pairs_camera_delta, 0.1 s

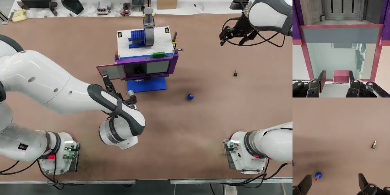R 413 -257 737, 0 35 94, 100 -1 0, 86. L -199 -104 742, -40 -87 30, 3 32 95, 44. Camera 935, -1 -35 -94

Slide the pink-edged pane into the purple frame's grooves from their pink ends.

R: position x=+0 y=+0 z=+0 rotation rx=-0.1 ry=+0.0 rz=+0.0 grip=+1 | L: position x=-6 y=+4 z=+3 rotation rx=-0.9 ry=-0.5 rz=-0.6 grip=-1
